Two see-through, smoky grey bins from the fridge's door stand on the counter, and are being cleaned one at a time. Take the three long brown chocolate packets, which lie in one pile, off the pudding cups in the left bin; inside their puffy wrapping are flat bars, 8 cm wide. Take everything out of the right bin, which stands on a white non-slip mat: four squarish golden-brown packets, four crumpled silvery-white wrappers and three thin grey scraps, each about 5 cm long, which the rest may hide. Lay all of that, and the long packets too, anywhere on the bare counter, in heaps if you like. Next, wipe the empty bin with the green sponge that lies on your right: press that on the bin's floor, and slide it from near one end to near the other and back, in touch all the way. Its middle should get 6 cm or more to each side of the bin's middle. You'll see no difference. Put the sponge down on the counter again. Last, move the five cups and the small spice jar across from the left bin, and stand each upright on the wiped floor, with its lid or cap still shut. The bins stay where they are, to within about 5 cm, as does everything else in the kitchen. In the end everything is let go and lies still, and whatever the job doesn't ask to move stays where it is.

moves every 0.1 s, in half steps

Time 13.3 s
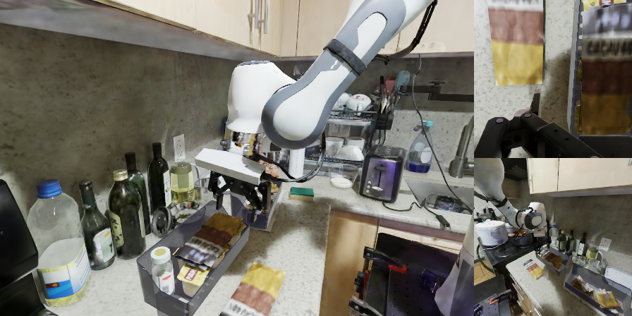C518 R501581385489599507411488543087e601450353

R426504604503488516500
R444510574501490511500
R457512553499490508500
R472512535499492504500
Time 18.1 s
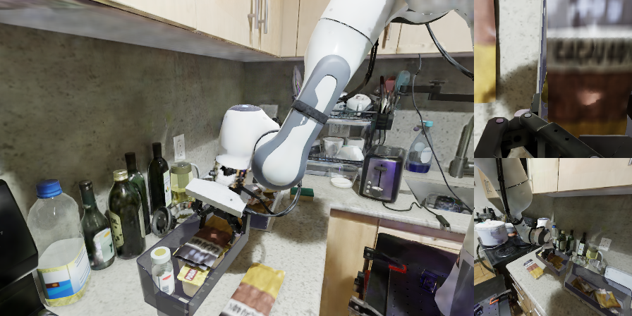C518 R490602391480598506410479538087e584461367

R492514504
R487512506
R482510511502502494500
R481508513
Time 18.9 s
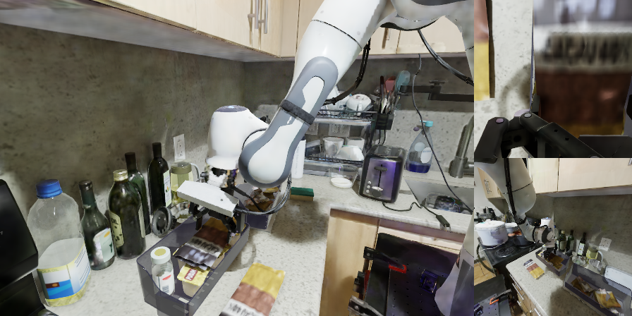C518 R487604393487599506409486539087e581464368

R492512498491500482500
R492512498491498482500
R494510498491498482500
R494510498490498484500
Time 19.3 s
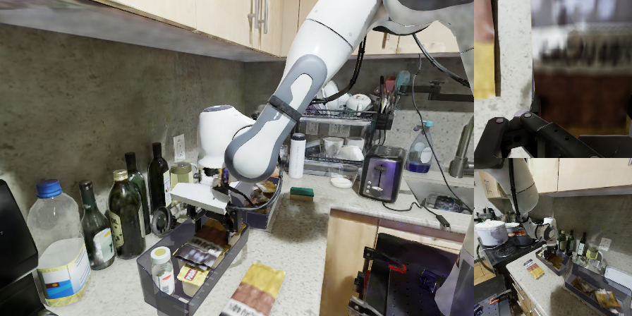C518 R487605392495600504409494540087e579465369

R494508498492498487500
R496506499491496489500
R494504498494496494500
R492500499
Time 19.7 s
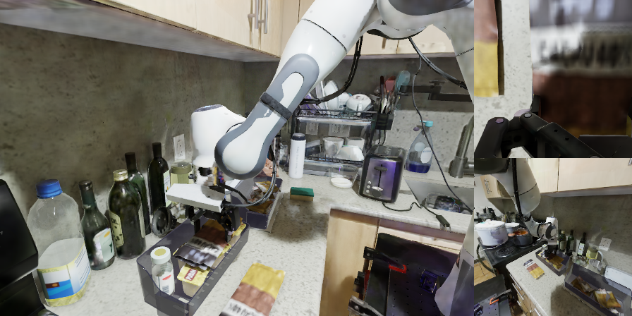C518 R487605393501600501408500540087e577467370

R492500499496498501500
R494500500
R496502499
R496502499
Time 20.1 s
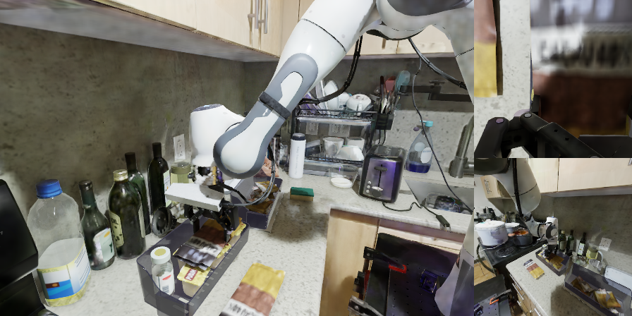C518 R487605393501600501409500540087e577467370

R496502499497496501480
R496502499497498501480
R497502501497498501484
R500504500498500499490
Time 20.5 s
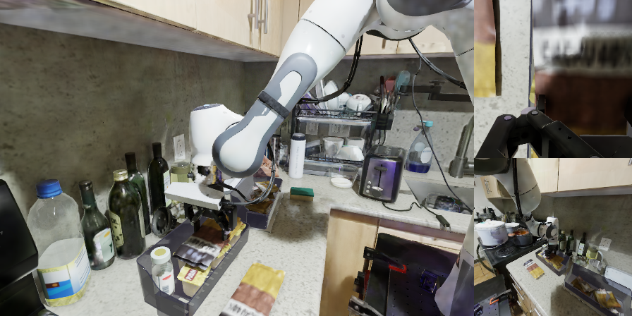C518 R486605393500600500408500539078e577467371

R500504500500500500490
R500504500500500500490
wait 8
R504482499
R507462498
R520442485
R532422473
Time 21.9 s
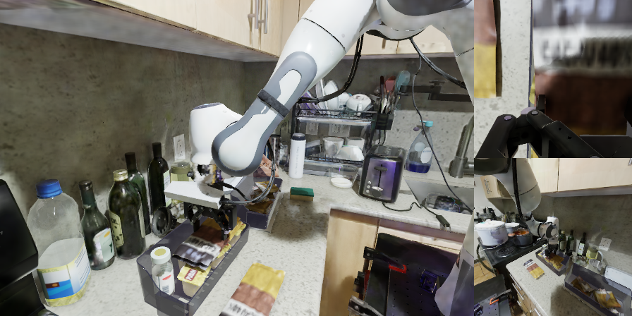C518 R486604392500600499408500539078e578466370

R554424444502504501490
R575432419504506506490
R599446398506508506490
R611456385508512509490
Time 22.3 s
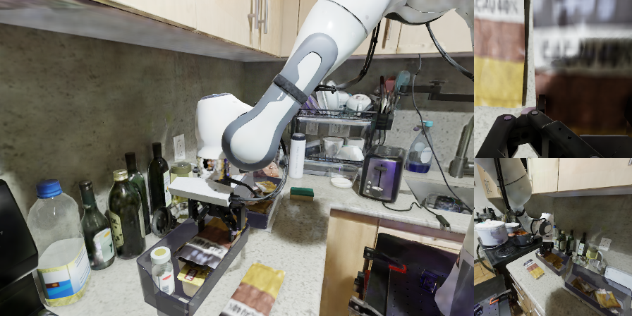C518 R492598380499600497408500539078e584460364

R616474384508512509490
R615486388508514509490
R595526417508512509490
R573562444506512508490
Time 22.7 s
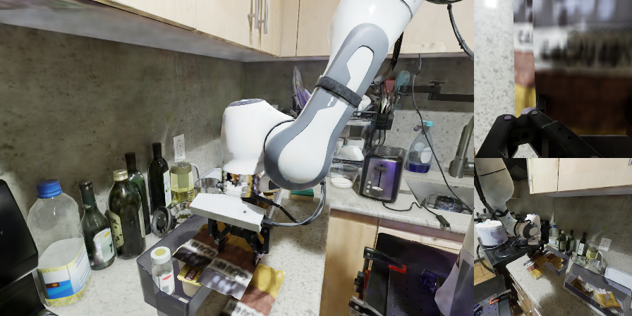C518 R506601364497600498409498542078e590455357

R545586473506510508490
R523598493504508506490
R508586501503506505490
R501572503501506503490
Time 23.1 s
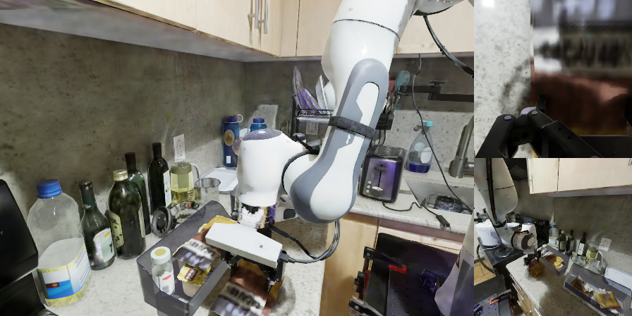C518 R511615361496600499410497543078e584459359

R499546502502506501490
R499526502503506499490
R504510499503504497490
R513502500504504495490
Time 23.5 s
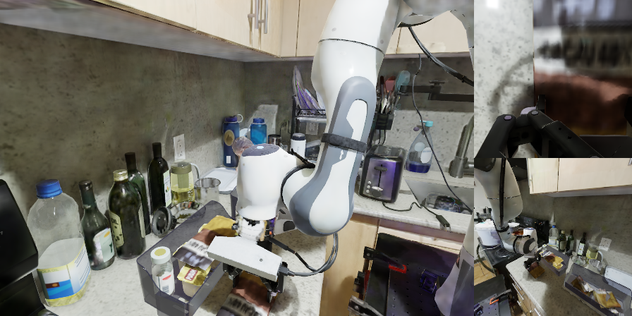C518 R513621361498600498410499544078e579463362

R513498500504504495514
R513498500504504495510
R510498501503504497510
R506494500
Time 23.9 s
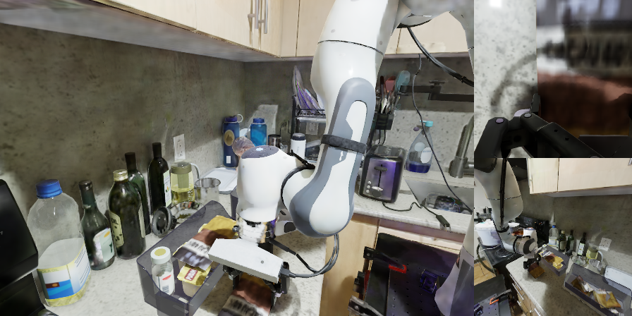C518 R514622361500600498410501544087e578463362

R503492503
R503490503
R503490505
R503488505
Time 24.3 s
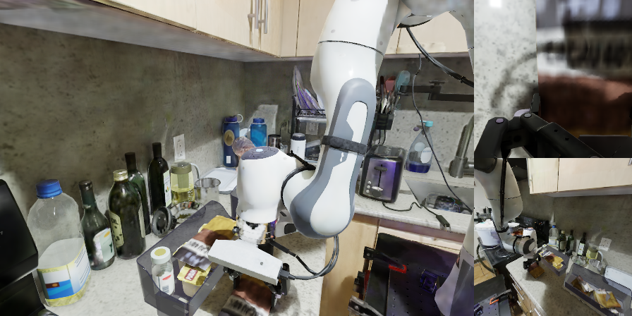C518 R514622361500600498411501546087e578463361

R501488504
R501490504
R503494503
R504498499
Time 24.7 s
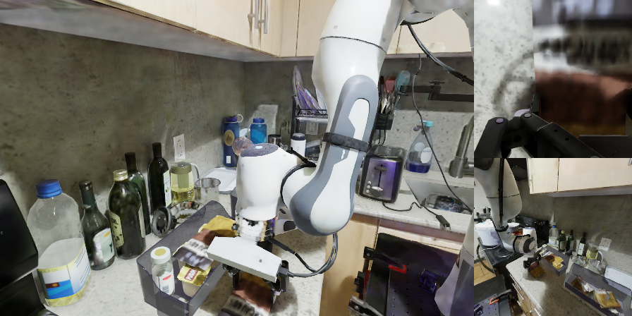C518 R513620361500600500411500546087e579462360

R505502497
R505502497
R503502497
hold
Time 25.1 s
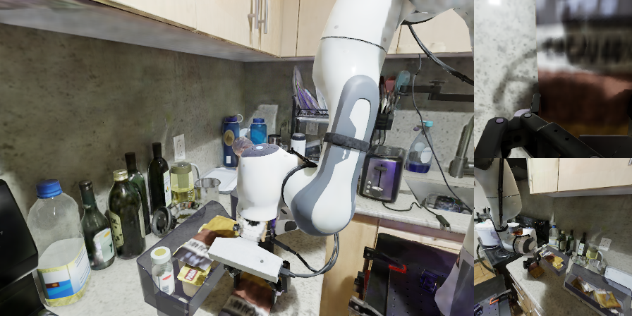C518 R514621361500600500411500546087e579462360

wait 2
R500484500
R503466499500500500500
R507428498499500497500
R512394496
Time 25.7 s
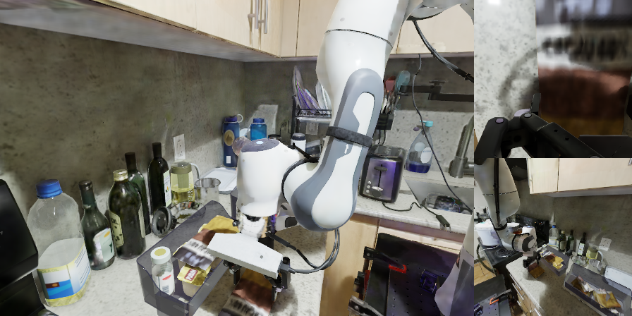C518 R514618361500600500411500546087e581460359

R512360502497498495500
R513338511
R496348539501496503500
R476366561504496508500
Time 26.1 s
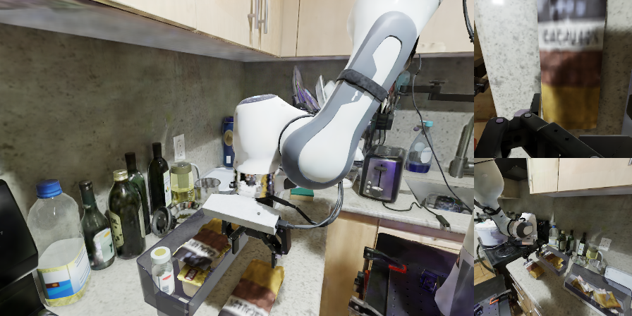C518 R513595364501600501412500547087e597451351

R445406598506496515500
R416438622506494521500
R401466634504494520500
R396484638504494520500
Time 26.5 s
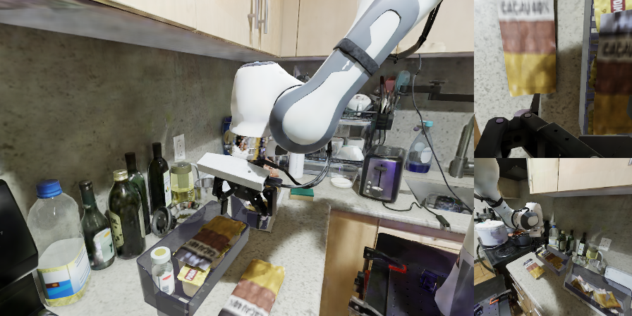C518 R504582380491599507413489547087e603449350

R404500618503494518500
R414510600502494513500
R432516572499494508500
R446516554500494506500
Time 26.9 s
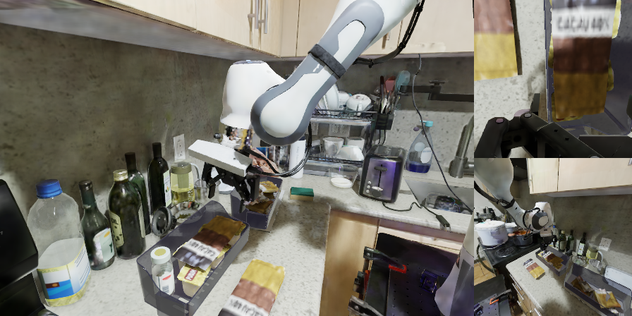C518 R496580393486599509414483547087e598452356

R460518537499494504500
R472518527497492501500
R479516520497492501500
R482514517497494501500
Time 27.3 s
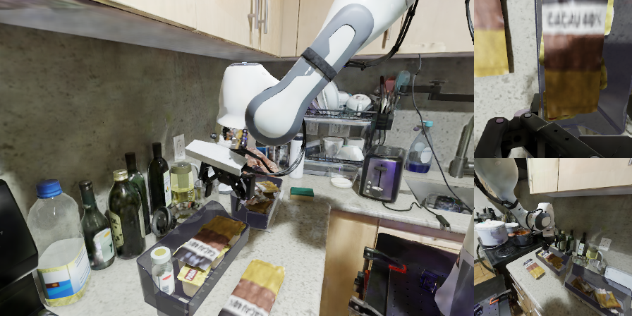C518 R494581396485598509413483547087e596453358

R482514515497494501500
R483512513497494501500
R483512513497494501500
R484512511
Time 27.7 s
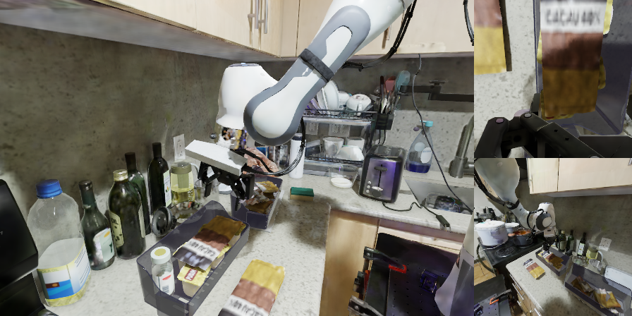C518 R493582397485599509412483545087e595453359

R487510506
R490506499
R494502494
R498498493
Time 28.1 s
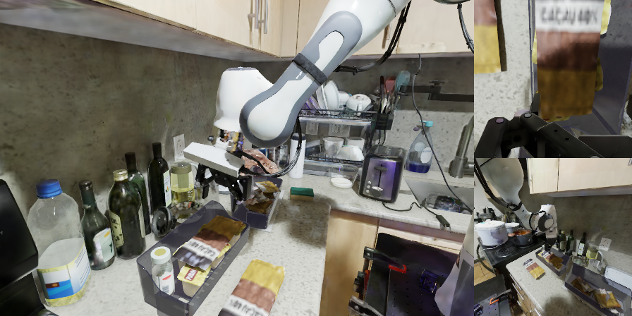C518 R491583398485599508412483544087e593454361

R500496494
R503496497
R504496499
R504496499
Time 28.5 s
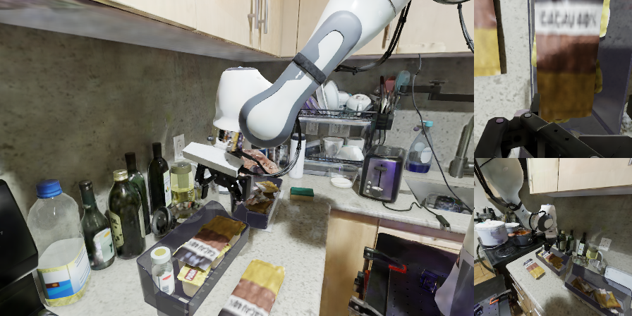C518 R491583397484599507412483544087e593454361

R504496499
R504496499
R504496499
R504496499
R504498499
R504498499
R506500500
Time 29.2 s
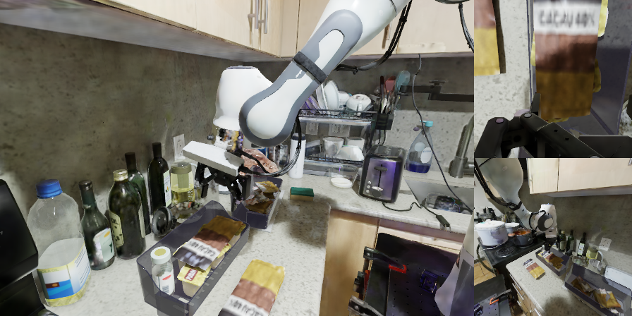C518 R491583398484598507412482545087e594454360

R507500498
R504502499
R504500499
hold
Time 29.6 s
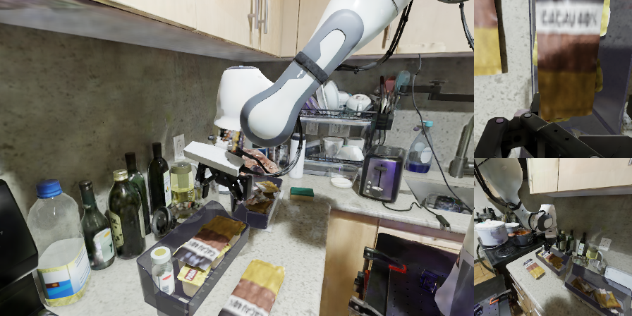C518 R491583397484598507412483545087e594454360

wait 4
R489512496501500503500
R478522491502500507500
R465548478503500509500
R456574467505500510500
R456592467504502508500
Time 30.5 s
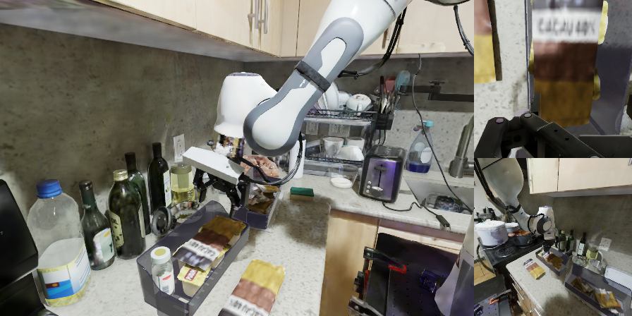C518 R489587395480598509412478543087e591455361

R461600472502504507500
R469594486503504505500
R475588498
R483570501502504501500
